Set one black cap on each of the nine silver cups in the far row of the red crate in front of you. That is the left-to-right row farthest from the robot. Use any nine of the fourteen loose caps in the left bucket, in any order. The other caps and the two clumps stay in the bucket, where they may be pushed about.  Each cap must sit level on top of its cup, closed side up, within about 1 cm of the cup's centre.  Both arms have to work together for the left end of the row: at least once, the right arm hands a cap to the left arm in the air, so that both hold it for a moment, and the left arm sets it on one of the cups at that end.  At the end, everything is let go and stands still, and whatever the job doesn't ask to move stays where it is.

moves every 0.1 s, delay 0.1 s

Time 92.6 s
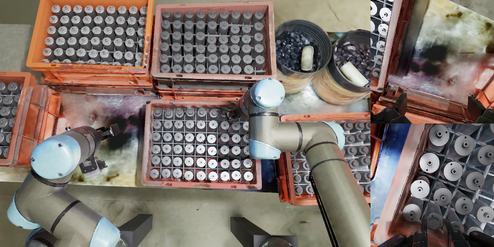C577 R551716309496599511406500466024 L436690287490594533405500470088

R509423507501497500500
R519430522501493500500
R527437533501491500500
R538457548501487501500
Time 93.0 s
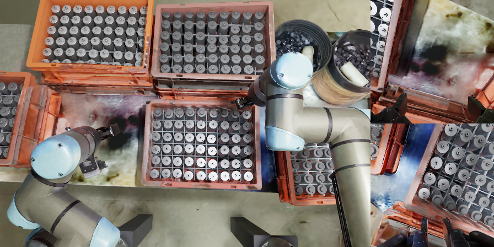C577 R557691316495599511409500459024 L436690287490594533405500470088

R542471555501486501500
R546489561501484501500
R546495562501484501500
R546500563501484501500
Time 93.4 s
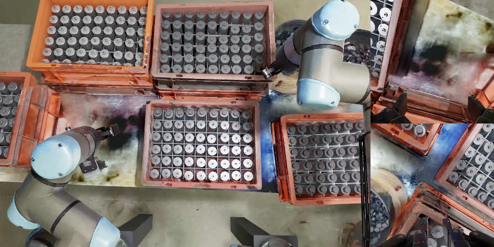C577 R573683337492599512418500443024 L436690287490594533405500470088

R546500563501484501500
R545505563501484501500
R545511562501484501500
R538528557500486501500
